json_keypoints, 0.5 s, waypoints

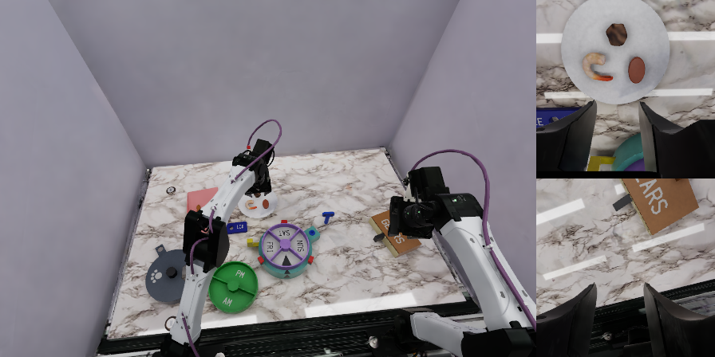R 234 -326 209, 43 -13 -89, -26 -96 2, 48. L 495 72 116, 49 -1 -87, 2 -100 3, 43. Camera -100 73 882, 65 -4 -76, -9 -100 -2
{"right": {"points": [182.5, -310.3, 316.2, 243.5, -293.4, 208.6, 225.5, -359.2, 209.8]}, "left": {"points": [435.6, 72.8, 220.7, 495.6, 40.3, 117.2, 494.0, 102.9, 115.5]}}

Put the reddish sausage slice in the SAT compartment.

{"right": {"points": [169.5, -361.8, 317.2, 224.9, -338.1, 207.9, 213.2, -405.6, 208.8]}, "left": {"points": [455.9, 45.3, 174.7, 515.9, 15.1, 70.3, 514.1, 78.6, 70.1]}}
